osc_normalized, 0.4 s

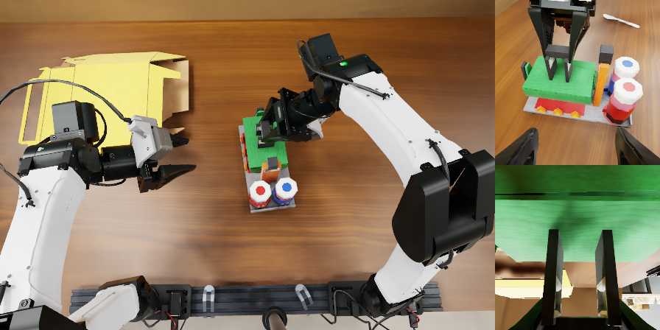R 346 -18 146, -9 65 -75, -99 -11 3, 38. L 269 139 216, 25 -88 -41, -96 -28 1, 52. Camera 61 29 791, 31 -1 -95, -2 -100 0

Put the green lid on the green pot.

[-0.005, -0.004, -0.021, 0.008, 0.002, -0.005, -0.17, -0.042, -0.004, -0.025, -0.009, 0.012, 0.003, -0.07]
